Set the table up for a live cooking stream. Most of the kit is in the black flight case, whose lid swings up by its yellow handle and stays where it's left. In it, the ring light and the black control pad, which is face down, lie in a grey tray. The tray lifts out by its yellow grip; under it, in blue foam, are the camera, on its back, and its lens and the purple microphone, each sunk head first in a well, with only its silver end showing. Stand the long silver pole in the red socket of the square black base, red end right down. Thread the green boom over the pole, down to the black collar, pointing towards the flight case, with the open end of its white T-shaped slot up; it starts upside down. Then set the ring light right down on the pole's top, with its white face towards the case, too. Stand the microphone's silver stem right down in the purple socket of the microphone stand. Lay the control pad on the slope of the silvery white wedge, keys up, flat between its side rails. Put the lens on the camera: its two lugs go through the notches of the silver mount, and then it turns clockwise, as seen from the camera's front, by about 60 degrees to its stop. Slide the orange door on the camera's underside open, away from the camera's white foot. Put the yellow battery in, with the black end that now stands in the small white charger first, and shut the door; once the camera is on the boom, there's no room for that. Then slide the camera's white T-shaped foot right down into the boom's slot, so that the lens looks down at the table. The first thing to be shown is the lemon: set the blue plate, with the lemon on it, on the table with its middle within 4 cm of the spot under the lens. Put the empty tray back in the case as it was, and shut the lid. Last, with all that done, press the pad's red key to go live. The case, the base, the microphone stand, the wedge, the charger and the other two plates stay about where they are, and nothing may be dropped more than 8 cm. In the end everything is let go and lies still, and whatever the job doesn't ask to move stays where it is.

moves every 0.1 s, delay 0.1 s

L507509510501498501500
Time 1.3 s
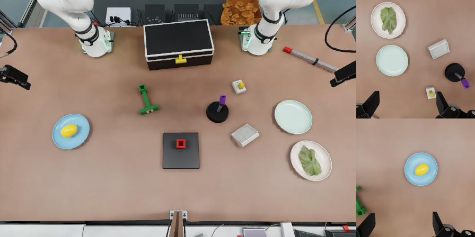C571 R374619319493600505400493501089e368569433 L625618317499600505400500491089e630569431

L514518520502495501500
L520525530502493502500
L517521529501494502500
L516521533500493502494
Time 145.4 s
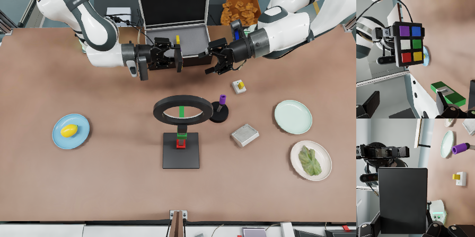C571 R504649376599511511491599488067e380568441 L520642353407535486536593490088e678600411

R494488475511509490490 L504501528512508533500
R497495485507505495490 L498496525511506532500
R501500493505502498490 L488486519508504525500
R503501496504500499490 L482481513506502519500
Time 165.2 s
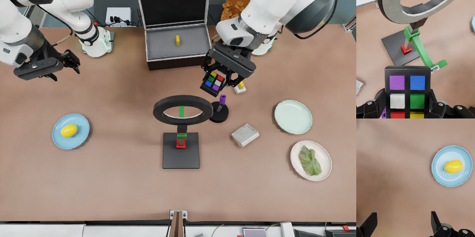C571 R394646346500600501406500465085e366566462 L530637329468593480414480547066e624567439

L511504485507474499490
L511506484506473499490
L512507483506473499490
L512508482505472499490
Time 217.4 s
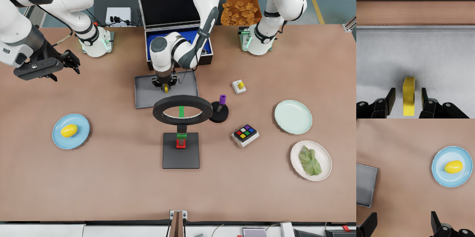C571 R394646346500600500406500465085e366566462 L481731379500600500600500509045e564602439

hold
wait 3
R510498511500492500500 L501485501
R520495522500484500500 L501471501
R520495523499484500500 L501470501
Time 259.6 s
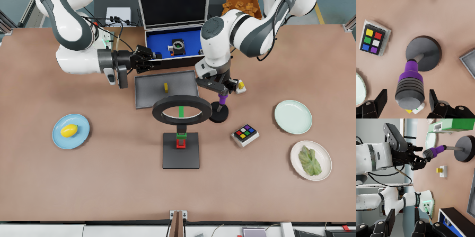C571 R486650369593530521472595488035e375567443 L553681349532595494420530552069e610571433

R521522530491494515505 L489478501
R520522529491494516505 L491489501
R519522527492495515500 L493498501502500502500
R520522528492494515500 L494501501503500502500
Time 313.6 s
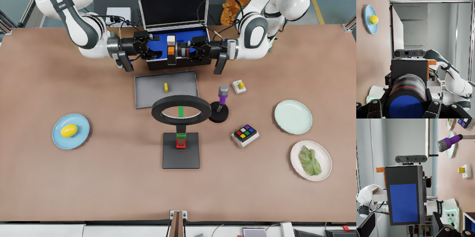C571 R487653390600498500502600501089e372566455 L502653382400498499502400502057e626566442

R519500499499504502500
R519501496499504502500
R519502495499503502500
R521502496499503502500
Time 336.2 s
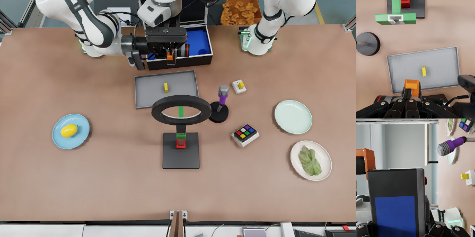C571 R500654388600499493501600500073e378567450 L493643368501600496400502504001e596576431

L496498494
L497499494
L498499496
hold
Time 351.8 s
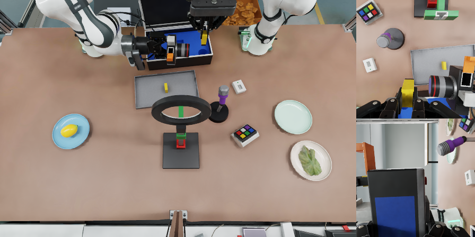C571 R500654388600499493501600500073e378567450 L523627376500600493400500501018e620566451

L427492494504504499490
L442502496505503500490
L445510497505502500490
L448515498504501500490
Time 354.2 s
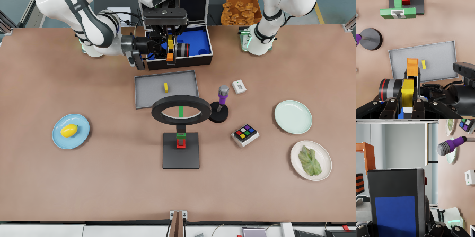C571 R500654388600499493501600500073e378567450 L493634375502600497400502505018e598575432

L500494499
L501493500
L502496500
L503498501
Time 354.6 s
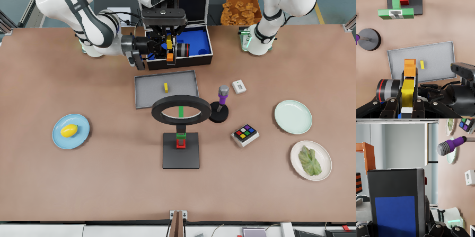C571 R500654388600499493501600500073e378567450 L492632374501600496400501505018e597576432

L503500502
L503500503
L503500503
L502500503
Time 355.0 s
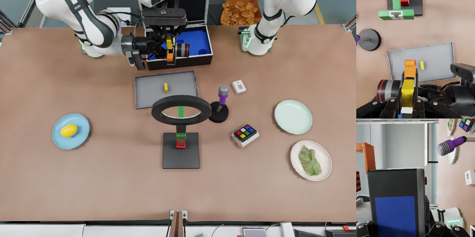C571 R500654388600499493501600500073e378567450 L492632374501600496400501505018e597576432

L502500503
L501500502
hold
hold
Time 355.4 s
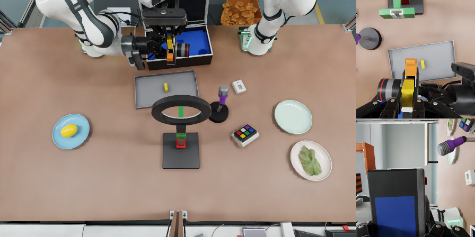C571 R500654388600499493501600500073e378567450 L492632375501600497400501505018e597576432

hold
L501503501
L500506501
L500509502
L500512502
L500514502
L499514501499501501490
L498510500
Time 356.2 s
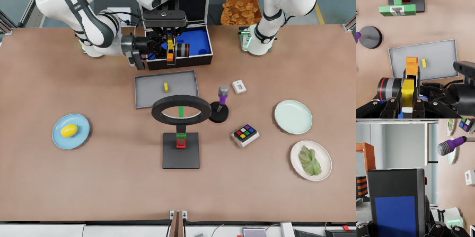C571 R500654388600499493501600500073e378567450 L493635376502600498400502505018e597576432

L498507500
L498504500
L498503499
L498503499
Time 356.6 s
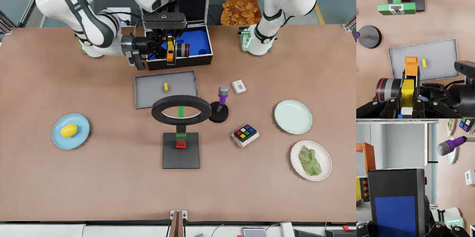C571 R500654388600499493501600500073e378567450 L493636376502600498400502505018e597575432

L498503499
L499503500
L500502500
hold
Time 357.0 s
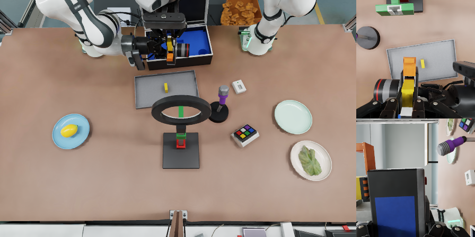C571 R500654388600499493501600500073e378567450 L492637376501600497400501505018e598575433

hold
hold
hold
hold
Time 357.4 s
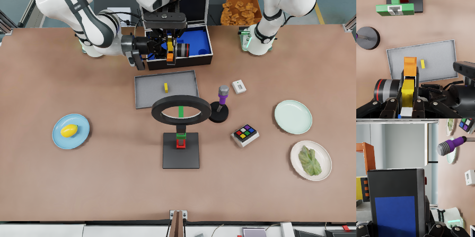C571 R500654388600499493501600500073e378567450 L492637376501600497400501505018e598575433

L500502499
L500504499
L500506499
L500507499
L500507499
L500507500
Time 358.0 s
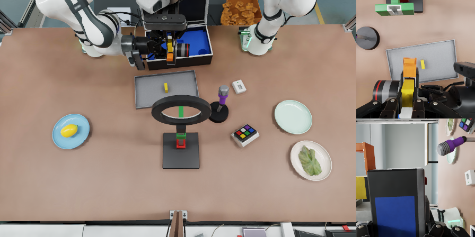C571 R500654388600499493501600500073e378567450 L492639375501600497400501505018e598575433

L500505500
L500503500
hold
hold
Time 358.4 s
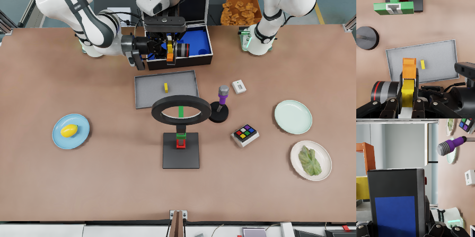C571 R500654388600499493501600500073e378567450 L492640375501600497400501505018e598575433

hold
L501504500
L501508499
L501511499
L501509499
L501508500
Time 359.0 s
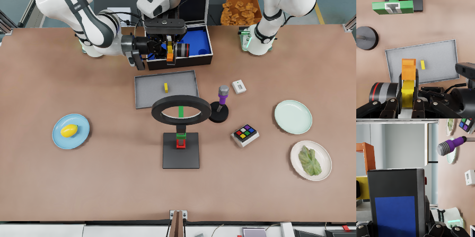C571 R500654388600499493501600500073e378567450 L492642375501600497400501506018e598575433

L501507500
L501508500
L501508500
L501506500
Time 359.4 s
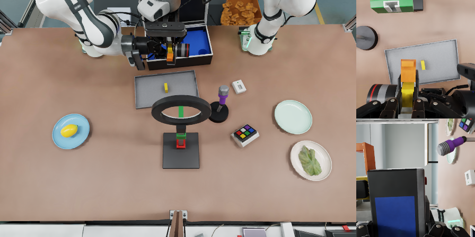C571 R500654388600499493501600500073e378567450 L492644375501600497400501506018e598575433

L501503500
hold
hold
hold
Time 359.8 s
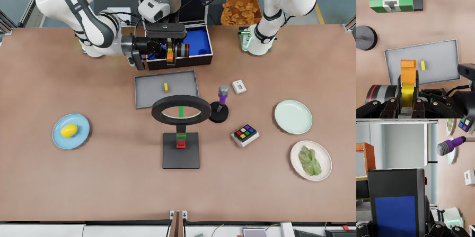C571 R500654388600499493501600500073e378567450 L492645375501600497400501506018e599575433

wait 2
R501498500
R501498500
R501498500
R501498500
R501498500
R501498500
R501498500 L500501500500500500514
L500501500500500500512
L500501500500500500512
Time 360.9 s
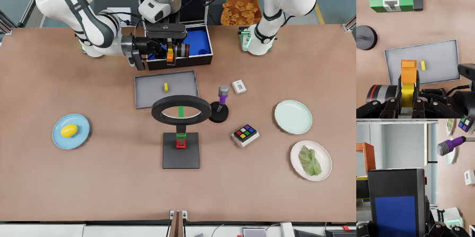C571 R500654388600499493501600500073e378567450 L493645375500600497400501506021e599574433

L500501500500500500505
hold
hold
hold
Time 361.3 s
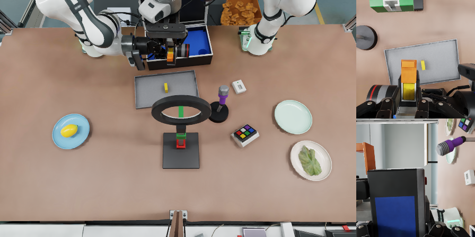C571 R500654388600499493501600500073e378567450 L493645375500600497400501506030e599574433

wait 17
L499487499
L499473499500500499500
L499466493500501499495
R498502501 L499461487500501498495
R495509503 L498468473500501498484
R493512503 L497478461500500498489
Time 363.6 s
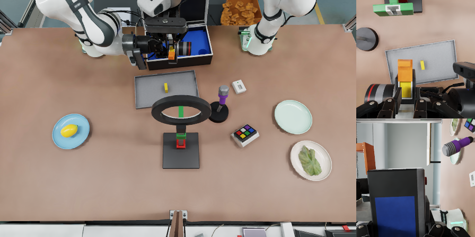C571 R502651388600497494503600499073e378567450 L493639374500600497400500507025e599575432

R493512502 L496487452500500498478
R494510502 L496492451500500497488
R496506500 L496493459500500497489
R498502499 L497498470499499497500
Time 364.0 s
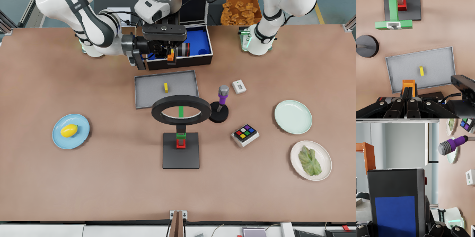C571 R501654389600499493501600500073e378567450 L492637362499600498400499507002e594579427

R499500498 L499501479499499497500
R500499498 L502501485498500497500
R500499498 L503501489498500497490
R500499498 L504499491497500497498
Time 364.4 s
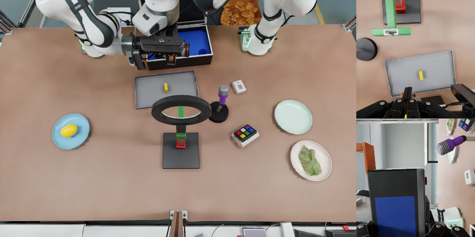C571 R500654389600499493501600500073e378567450 L491640359500600499400500507002e591582423

R500499498 L503500491497500498498
R500499498 L503501492497500498500
R500499498 L503503492497500498500
L504503492497500498500
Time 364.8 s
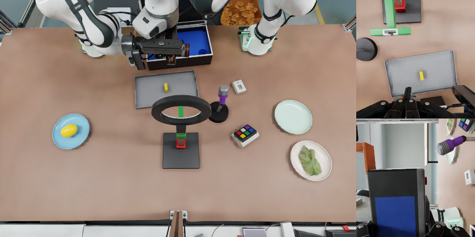C571 R500654389600499493501600500073e378567450 L490642358500600500400500507000e591583423

L504501492497500498500
L504498492497500498500
L504495492497500499500
L504493492497500499500
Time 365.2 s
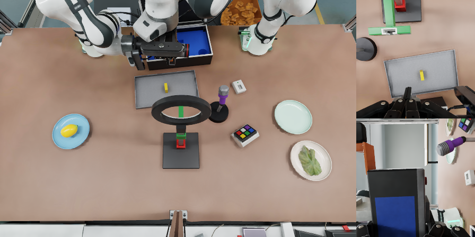C571 R500654388600499493501600500073e378567450 L490644359501600500400501507000e591583423

L504493492497500499500
L504493492497500498500
L504493493497500499500
L502493496
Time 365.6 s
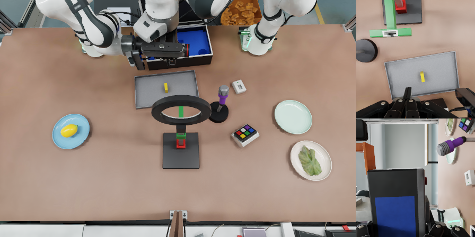C571 R500654388600499493501600500073e378567450 L491644357501600498400501507000e591583423

L501494498
L501496500
L501498501
hold
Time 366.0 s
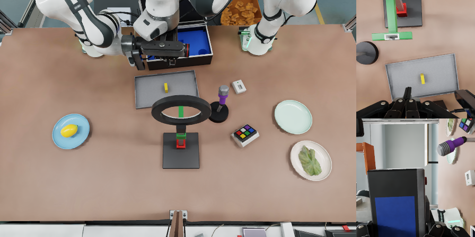C571 R500654388600499493501600500073e378567450 L491642356501600497400501507000e591582423

hold
L501500502
L501500502
hold
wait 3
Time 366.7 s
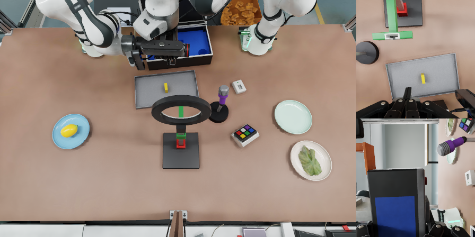C571 R500654388600499493501600500073e378567450 L491642357501600497400502507000e591582423

hold
L500500504
L500500508
L501501512
L502502515
L503503517
L504503519
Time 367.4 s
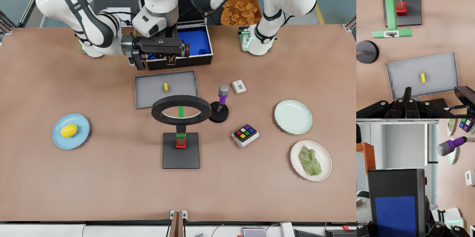C571 R500654388600499493501600500073e378567450 L491642359502600497400502508000e591582424

L503504515
L502504516
L501505516500497501500
L500505516500497501500
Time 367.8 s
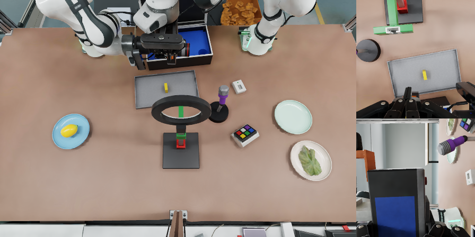C571 R501653389600498493502600500073e378567450 L492641361503600496400503509000e593580426

L499505516500497501500
L499505517501497502500
L499505516501497502500
L498505514501497502500
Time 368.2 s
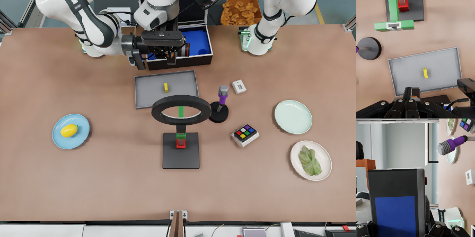C571 R501653389600498493502600500073e378567450 L493641364504600496400504509000e593579427

L498505512501497502500
L497505510501497502500
L496505509501497502500
L496505509501497502500
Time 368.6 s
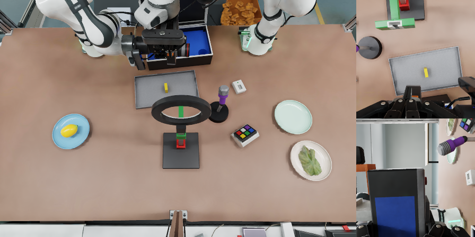C571 R501653389600498493502600500073e378567450 L493641365504600496400504509000e594579428

L496505509501497502500
L497505508501498502500
L498503506
L499501504
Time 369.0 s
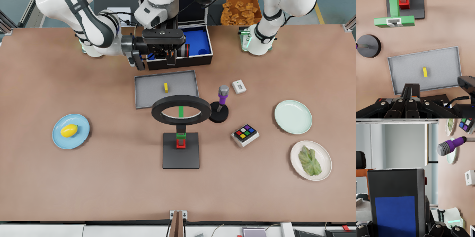C571 R500654388600499493501600500073e378567450 L492643366503600496400504507000e594578428

L499500502
hold
hold
hold
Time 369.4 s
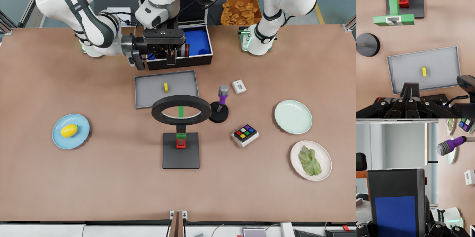C571 R500654388600499493501600500073e378567450 L492643367502600496400503506000e595578429

hold
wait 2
R497501500 L499485500
R493504500 L499470499
R492504500 L499469499
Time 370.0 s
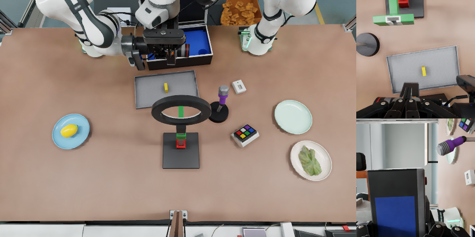C571 R500654388600499493501600500073e378567450 L492641367502600497400502506000e595578429

R489507500 L508462500
R488509503 L516461498
R489508506 L517468497
R489507508 L529477495
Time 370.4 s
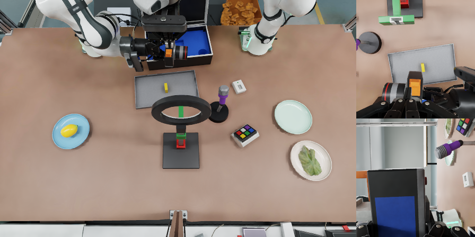C571 R498656386600500492500600501073e377567449 L494630370501600497400501506000e597577430

R489506508 L539487493
R489506508 L550494492
R491505508 L544498493
R491503507500498500490 L546499494
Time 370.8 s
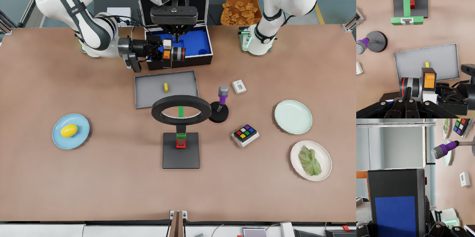C571 R496657386600500492500600501073e377567449 L501627370501600498400501505000e601574433

R492502506 L547499494
R492502505501499501490 L551499494
R493501505 L541499493
R495497503505500504490 L543500491498502501500
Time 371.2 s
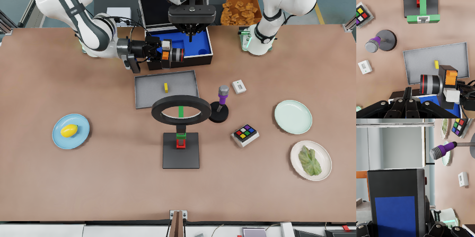C571 R495658386600501492499600502073e377567449 L513626370503600499400503505000e609570438

R498493500509500508490 L545501490498503501500
R500488497511501511490 L549503489498504501500
R503482496511501512490 L553505486498504501500
R505479497511501512490 L554507485498505501500
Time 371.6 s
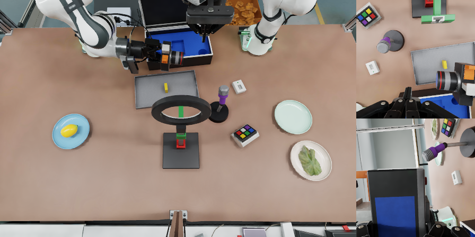C571 R494658383599509490492599512073e376566452 L525626369502600499400502506000e616567445

R506480499511501512490 L553508484498506501500
R506486503508501509490 L538506488498505501500
R506489502508501509490 L537507487499505501500
R506492500509502510490 L539507486499506501500
